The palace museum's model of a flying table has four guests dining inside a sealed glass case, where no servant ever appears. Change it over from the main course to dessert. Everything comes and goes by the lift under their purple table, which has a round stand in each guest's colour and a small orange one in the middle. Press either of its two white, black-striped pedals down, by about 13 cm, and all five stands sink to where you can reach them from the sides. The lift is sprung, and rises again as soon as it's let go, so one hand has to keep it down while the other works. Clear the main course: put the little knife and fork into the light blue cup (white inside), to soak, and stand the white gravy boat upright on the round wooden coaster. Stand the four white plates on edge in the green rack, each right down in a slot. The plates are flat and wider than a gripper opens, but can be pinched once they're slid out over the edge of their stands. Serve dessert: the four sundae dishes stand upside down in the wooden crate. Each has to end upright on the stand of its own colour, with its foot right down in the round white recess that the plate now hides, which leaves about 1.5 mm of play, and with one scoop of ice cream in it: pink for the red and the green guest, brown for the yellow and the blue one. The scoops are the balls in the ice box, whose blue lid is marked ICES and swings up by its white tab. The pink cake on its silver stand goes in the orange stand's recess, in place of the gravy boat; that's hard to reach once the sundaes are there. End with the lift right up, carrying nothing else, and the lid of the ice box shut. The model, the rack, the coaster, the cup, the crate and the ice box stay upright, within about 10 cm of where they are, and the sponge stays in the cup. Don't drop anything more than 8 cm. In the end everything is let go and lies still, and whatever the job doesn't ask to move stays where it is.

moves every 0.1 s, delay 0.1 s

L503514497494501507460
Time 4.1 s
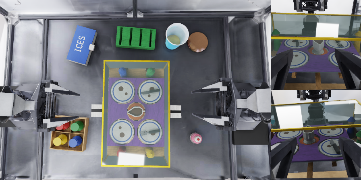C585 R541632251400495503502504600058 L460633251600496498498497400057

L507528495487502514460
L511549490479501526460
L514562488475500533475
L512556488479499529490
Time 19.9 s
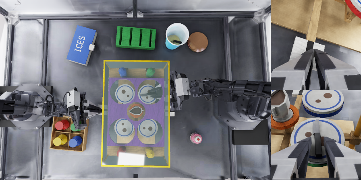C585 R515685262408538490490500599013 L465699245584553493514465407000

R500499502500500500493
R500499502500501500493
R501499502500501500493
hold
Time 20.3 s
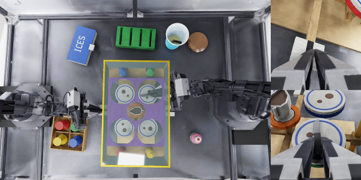C585 R515685262408538490489500599008 L465699245584553493514465407000

hold
hold
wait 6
R507496501
R513492501
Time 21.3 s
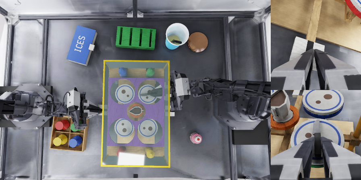C585 R515684262408538490489500599008 L465699245584553493514465407000

R533493505
R550497507
R556497522503510497493
R555497533506519494493
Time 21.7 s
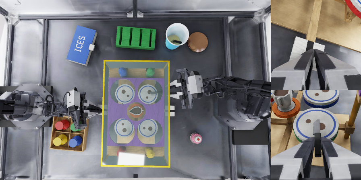C585 R527681265408538493492499600008 L465699245584553493514465407000

R542496546506530487493
R532496556503538481493
R520492559497538475493
R510484558492535472493
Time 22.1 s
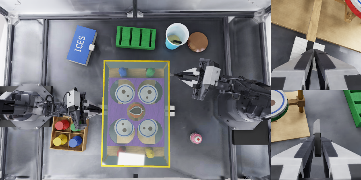C585 R542679283420552529528491595008 L465699245584553493514465407000

R504478554488529470493
R500476549483526470493
R498479545479522472493
R498481544478518474493
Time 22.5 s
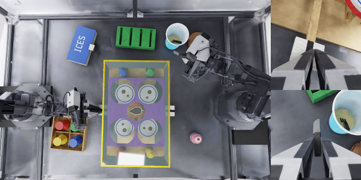C585 R545672301457580541557489581008 L465699245584553493514465407000

R499488544475515477493
R500495544473514479493
R501500536476510485493
R500503527480507491493
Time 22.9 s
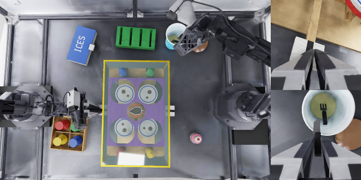C585 R546669315489598518569495572008 L465699245584553493514465407000

R498501515489503496493
R497499507496500499493
R496497503
R496497501
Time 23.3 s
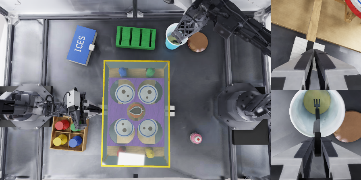C585 R547670320495600506573500568008 L465699245584553493514465407000

R495497501
R496498501
R497498501
R498499501
